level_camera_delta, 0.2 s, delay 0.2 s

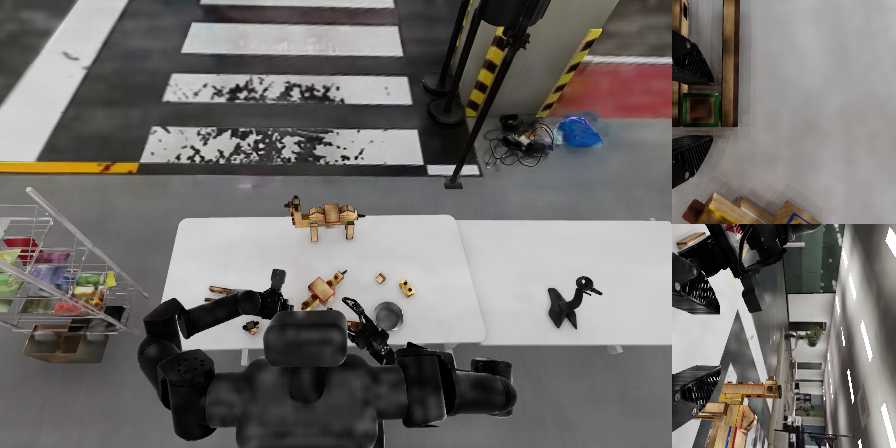R 28 1178 413, -67 0 74, 74 0 67, 47. L -191 1393 482, 6 95 30, 99 -1 -15, 47. Camera 1429, 1 85 53, 100 -2 0

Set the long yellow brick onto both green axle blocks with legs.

R587503500500500499501 L518448505498535506501
